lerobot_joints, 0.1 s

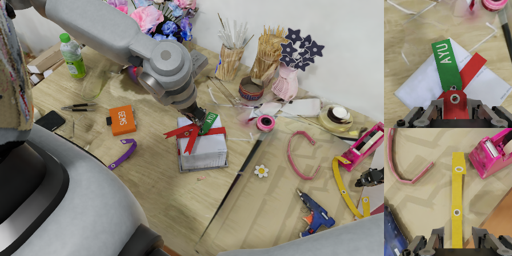R joints 56 50 -145 76 95 -18 -35, 528 -438 112, 18 15 -97, 64 -77 0, 34. L joints 148 58 -101 -115 -158 10 -69, 431 29 175, 33 -6 -94, -18 -98 0, 29. Camera -14 -225 848, 50 31 -81, 52 -85 0
{"right_j1.pos": 55.9, "right_j2.pos": 50.2, "right_j3.pos": -144.8, "right_j4.pos": 76.2, "right_j5.pos": 94.8, "right_j6.pos": -18.2, "right_j7.pos": -34.6, "right_grip.pos": 33, "left_j1.pos": 148.0, "left_j2.pos": 57.6, "left_j3.pos": -100.5, "left_j4.pos": -115.3, "left_j5.pos": -158.4, "left_j6.pos": 9.8, "left_j7.pos": -69.4, "left_grip.pos": 29}

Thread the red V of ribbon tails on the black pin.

{"right_j1.pos": 55.9, "right_j2.pos": 50.2, "right_j3.pos": -144.8, "right_j4.pos": 76.2, "right_j5.pos": 94.8, "right_j6.pos": -18.2, "right_j7.pos": -34.6, "right_grip.pos": 32, "left_j1.pos": 149.0, "left_j2.pos": 57.4, "left_j3.pos": -101.4, "left_j4.pos": -114.9, "left_j5.pos": -158.0, "left_j6.pos": 10.2, "left_j7.pos": -69.8, "left_grip.pos": 22}
